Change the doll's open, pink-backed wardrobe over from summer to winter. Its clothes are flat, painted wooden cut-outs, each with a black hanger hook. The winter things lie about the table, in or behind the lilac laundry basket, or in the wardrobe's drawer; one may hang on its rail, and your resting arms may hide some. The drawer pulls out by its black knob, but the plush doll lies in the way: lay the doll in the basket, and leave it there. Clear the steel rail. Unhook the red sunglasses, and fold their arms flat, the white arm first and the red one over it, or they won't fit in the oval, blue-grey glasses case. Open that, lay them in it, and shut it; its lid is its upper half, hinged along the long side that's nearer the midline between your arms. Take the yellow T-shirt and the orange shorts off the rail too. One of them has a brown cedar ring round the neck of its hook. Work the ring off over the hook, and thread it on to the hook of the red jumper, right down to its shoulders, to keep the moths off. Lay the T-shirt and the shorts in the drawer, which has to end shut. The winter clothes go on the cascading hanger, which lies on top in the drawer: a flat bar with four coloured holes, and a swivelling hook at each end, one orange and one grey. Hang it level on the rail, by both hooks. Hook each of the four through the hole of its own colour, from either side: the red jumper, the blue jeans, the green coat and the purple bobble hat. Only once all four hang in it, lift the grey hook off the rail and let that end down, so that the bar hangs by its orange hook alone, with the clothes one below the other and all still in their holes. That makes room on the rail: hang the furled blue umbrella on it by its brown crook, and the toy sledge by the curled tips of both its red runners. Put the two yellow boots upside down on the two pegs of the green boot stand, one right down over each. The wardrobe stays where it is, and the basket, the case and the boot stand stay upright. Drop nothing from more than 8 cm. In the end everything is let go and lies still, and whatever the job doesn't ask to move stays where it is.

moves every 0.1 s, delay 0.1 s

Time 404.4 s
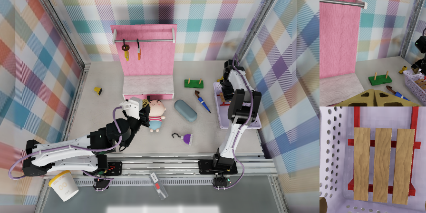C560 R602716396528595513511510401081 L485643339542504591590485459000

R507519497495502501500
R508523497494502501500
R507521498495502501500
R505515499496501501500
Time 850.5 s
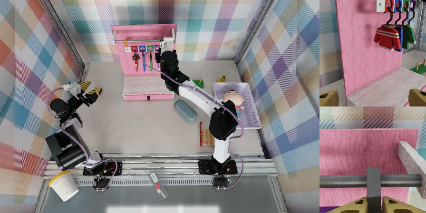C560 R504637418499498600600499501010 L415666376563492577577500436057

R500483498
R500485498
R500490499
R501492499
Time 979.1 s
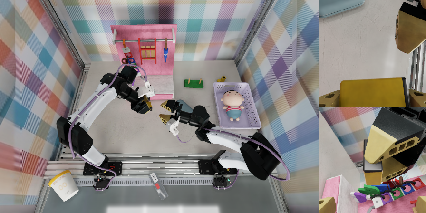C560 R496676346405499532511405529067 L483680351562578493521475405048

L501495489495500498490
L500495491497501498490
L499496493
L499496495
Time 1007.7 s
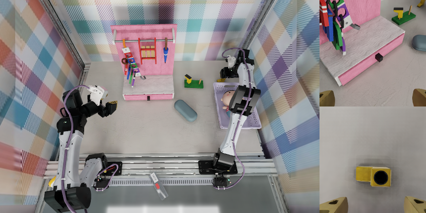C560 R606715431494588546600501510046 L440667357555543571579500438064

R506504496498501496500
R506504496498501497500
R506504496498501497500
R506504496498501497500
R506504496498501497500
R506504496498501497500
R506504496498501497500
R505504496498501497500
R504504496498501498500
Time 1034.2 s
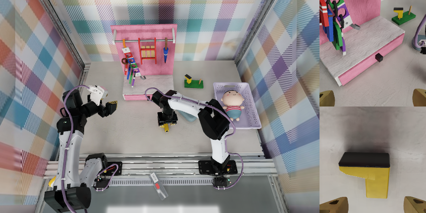C560 R506726346496599488599506515045 L440667357555543571579501438064

R503515490496499496500
R503518489495498495500
R503517489495498495500
R502515490496498496500
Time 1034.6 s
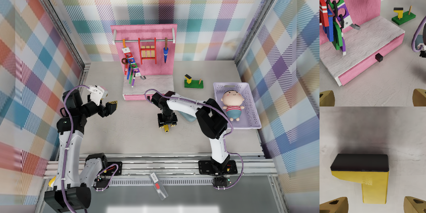C560 R507729345500599484599503515045 L440667357555543571579501438064

R502513490496499496500
R502512491496499497500
R502513491496499496500
R501512491497499497500
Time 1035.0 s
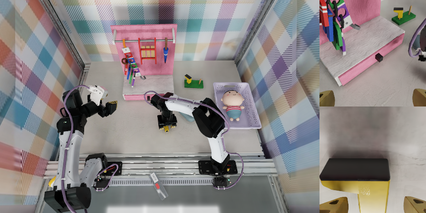C560 R507732344502598482599501516045 L440667357555543571579501438064

R501508492498499498500
R500505493
R501504494
R501504493
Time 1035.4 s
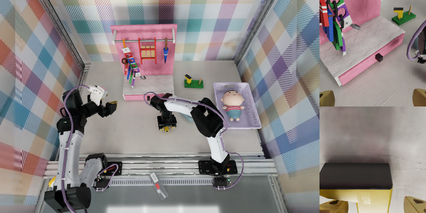C560 R507733344503598481599500516045 L440667357555543571579501438064

R502504493
R502504493
R502504493
R502504493
R502504493498499498500
R502504493498499498500
R502503494
R503503495
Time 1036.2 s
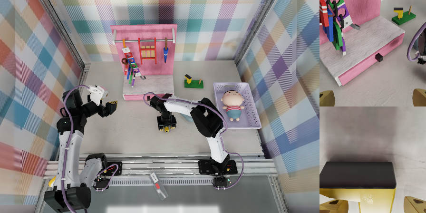C560 R507734343503598481599500517045 L440667357555543571579501438064

R503503496
R503503496
R503503496
R503503496
R503503496
R503503496
R503502496
R502501497
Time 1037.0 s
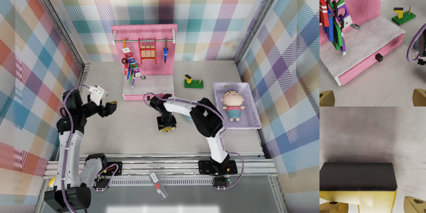C560 R507734343504598481599500517045 L440667357555543571579501438064

R502500498
R502500498
R502500498
R502500498
R502500498
R502501497
R502503496498500498500
R501502497
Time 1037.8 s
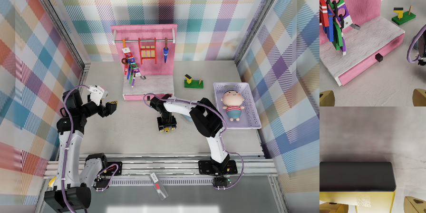C560 R507735342505598480599499517045 L440667357555543571579501438064

R500501498
R500499499500500500460
R500498499500500500460
R500499499500500500476
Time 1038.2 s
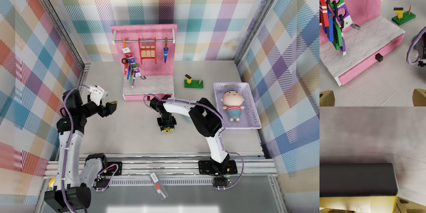C560 R507736342505598479598498517024 L440667357555543571579501438064

R500499499500500500478
R500498499500500500478
R500498500500500500478
R500498500
R500498500
R500498499
R500498499
R500498499
R500498500
R500498500
R500499499
R500499500
R500499500
R500498500
R500498500
R501499499
R501499499
R500499499
R500498500
R500499500
R500498500
R500498500
R500499500
R500499500
R500498500
R500498499
R500499500
R500499500
R501484500
R501469500
R506451507504501499490
R509434515509502500490
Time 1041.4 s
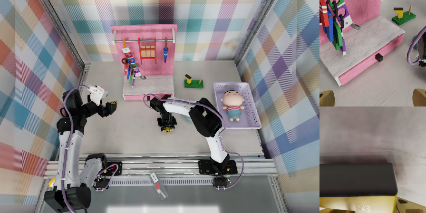C560 R508733341507597478598497517024 L440667357555543571579501438064

R516439528517504501490
R524451536522505500490
R525469533519506499490
R528480537520507498490
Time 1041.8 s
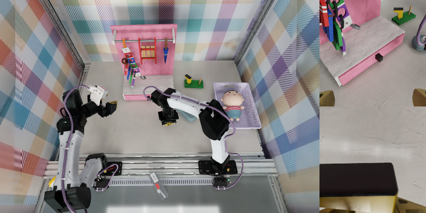C560 R510720347505599491599497516024 L440667357555543571579501438064

R527484541523507498490
R520484538522506500490
R518480545526506502490
R519478550529506503490
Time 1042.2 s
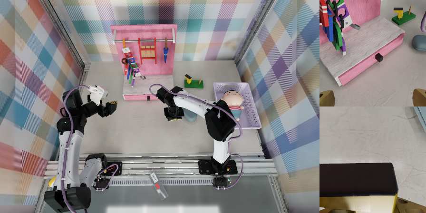C560 R519719355510599505599490509024 L440667357555543571579501438064

R517480544526505503490
R518479548528505503490
R519478552531505503490
R516479546527504503490
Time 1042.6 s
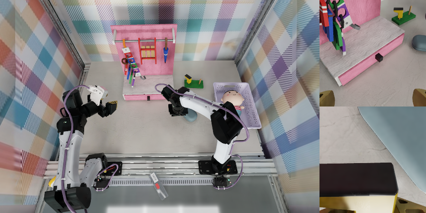C560 R526719363511597522599488503024 L440667357555543571579501438064

R517477551529504503490
R518475555532504504490
R515476547528504503490
R517473551531504503490
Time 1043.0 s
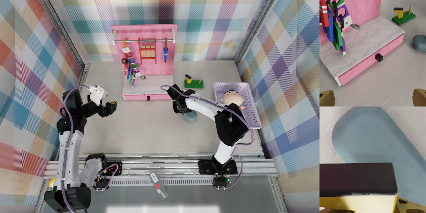C560 R532719372513592537599488497024 L440667357555543571579501438064

R517470556534504504490
R515471548530504504490
R518468552532505504490
R519464557536505504490
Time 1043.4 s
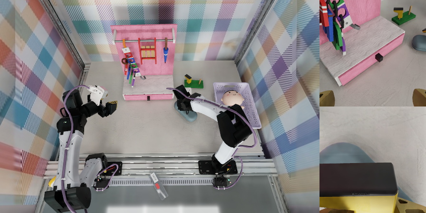C560 R538720380513584552599489493024 L440667357555543571579501438064

R516465549532505504490
R519462551534506503490
R520459554537506503490
R526461556540506502490
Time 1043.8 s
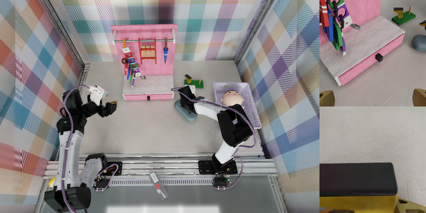C560 R543720388515575565599491489024 L440667357555543571579501438064

R531462556541508501490
R521463547535506500490
R518463543533506500490
R518461540533505500490
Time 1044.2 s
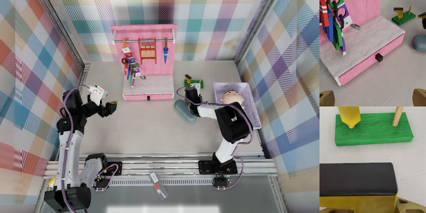C560 R551719399518556581598493483024 L440667357555543571579501438064

R521463538532506501490
R519466529527506501490
R516464526525505501490
R514462524524505501490
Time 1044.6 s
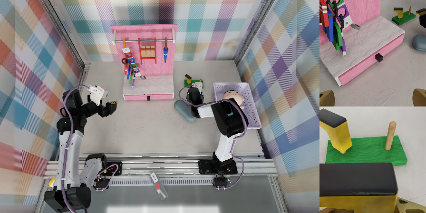C560 R555719405521543588598495480024 L440667357555543571579501438064

R515465522523505501490
R516469519521505501490
R515469517520505501490
R515469517520505501490
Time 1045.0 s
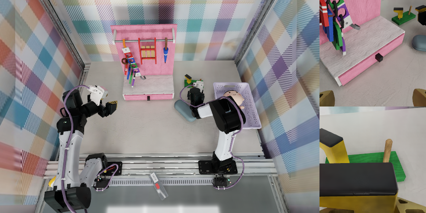C560 R557718409522535591597496478024 L440667357555543571579501438064

R515469516520505501490
R515470515518505501490
R513469512517504501490
R511468510515504502490
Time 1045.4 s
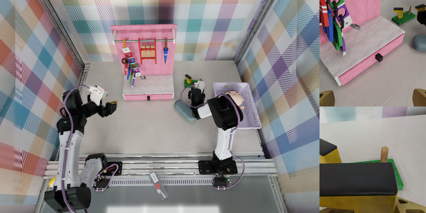C560 R559718411523530593597496477024 L440667357555543571579501438064

R509470509514504502490
R509472508513504502490
R509473508512504502490
R509474508512504501490
